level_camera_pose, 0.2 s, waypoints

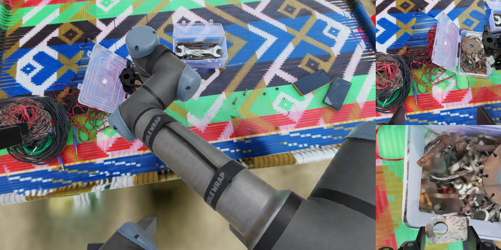R -97 659 302, 1 100 -1, -4 1 100, 53. L -325 320 92, -3 88 48, 100 2 2, 88. Camera 743, 1 96 29, 100 -1 0
R476665326501600499496501600053 L419580273497588548600502502088

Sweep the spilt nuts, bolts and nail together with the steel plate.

R510669328512599491521506598035
